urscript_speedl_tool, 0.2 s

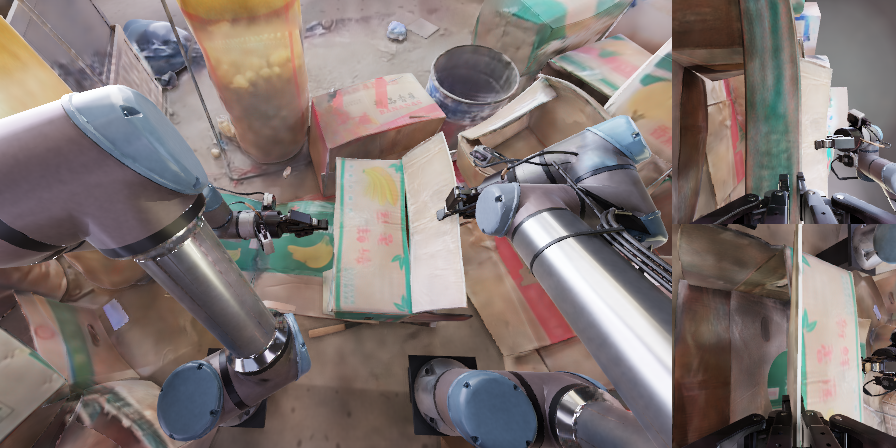R 238 565 285, -57 82 3, -82 -58 6, 5. L -42 654 302, 100 -3 -3, -4 -100 -2, 10. Camera 945, -1 91 42, 100 1 0

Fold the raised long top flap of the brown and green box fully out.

speedl(in_tool([0.000, 0.000, 0.000, 0.00, 0.00, 0.00]), a=5) # right
rq_move(255) # right
speedl(in_tool([-0.001, 0.021, -0.002, 0.70, 0.01, 0.00]), a=5) # left
rq_move(228) # left
